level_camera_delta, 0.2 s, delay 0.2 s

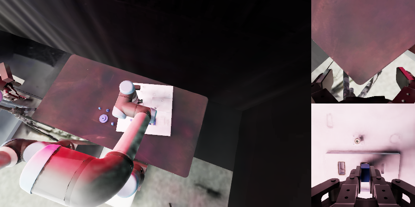R -147 927 292, 0 100 0, 100 0 -9, 11. L -723 679 281, 0 100 0, 51 0 -86, 85. Camera 976, 0 95 30, 100 0 0

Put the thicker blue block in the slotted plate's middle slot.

R499504499500500500490 L500500500
